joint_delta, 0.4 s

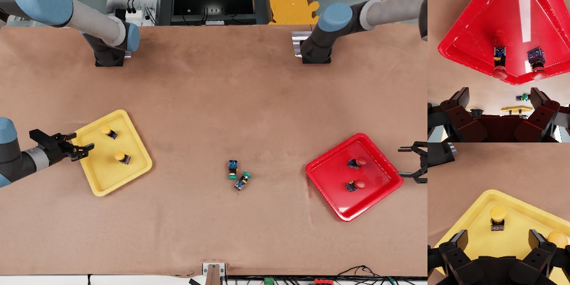R joints -197 -57 79 -66 -79 187, 521 -494 144, -62 38 -69, 49 87 4, 85. L joints -163 -49 69 -79 -130 -48, 616 685 149, -19 -72 -66, 97 -25 -1, 85. Camera 812 15 942, -33 -1 -94, 0 100 -1

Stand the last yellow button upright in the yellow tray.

R499495488515499499499 L500500500500500500501
